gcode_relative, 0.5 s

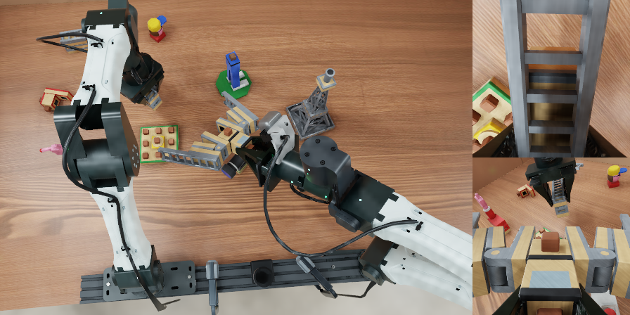R 234 21 206, 56 75 -36, 70 -66 -27, 31. L 423 238 90, -5 -7 -100, 75 -67 1, 31. Camera -4 50 883, 31 -1 -95, -7 -100 -1

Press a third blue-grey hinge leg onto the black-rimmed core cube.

T1 G91 G1 X-25.8 Y20.5 Z-37.7 A-9.6 B-6.6 C6.5 S15.3
T2 G91 G1 X-61.2 Y-24.0 Z24.5 A-7.1 B1.3 C1.7 S15.8
